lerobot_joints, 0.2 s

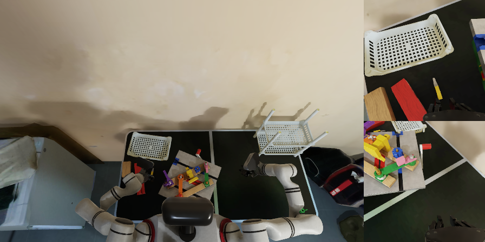R joints 10 70 -88 -91 -98 -79 -232, 343 -334 152, 30 32 -90, 84 -53 9, 21. L joints -19 -86 119 116 142 80 -207, 321 221 80, 34 -9 -94, -41 -91 -6, 24. Camera -12 21 1329, 50 0 -87, 0 -100 0
{"right_j1.pos": 9.7, "right_j2.pos": 69.9, "right_j3.pos": -87.8, "right_j4.pos": -91.2, "right_j5.pos": -98.3, "right_j6.pos": -79.0, "right_j7.pos": -231.6, "right_grip.pos": 33, "left_j1.pos": -18.6, "left_j2.pos": -86.4, "left_j3.pos": 119.0, "left_j4.pos": 115.8, "left_j5.pos": 142.2, "left_j6.pos": 80.2, "left_j7.pos": -207.5, "left_grip.pos": 38}

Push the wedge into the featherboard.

{"right_j1.pos": 9.7, "right_j2.pos": 69.9, "right_j3.pos": -87.8, "right_j4.pos": -91.2, "right_j5.pos": -98.3, "right_j6.pos": -79.0, "right_j7.pos": -231.6, "right_grip.pos": 34, "left_j1.pos": -18.2, "left_j2.pos": -90.9, "left_j3.pos": 118.4, "left_j4.pos": 114.2, "left_j5.pos": 146.1, "left_j6.pos": 82.8, "left_j7.pos": -215.5, "left_grip.pos": 36}
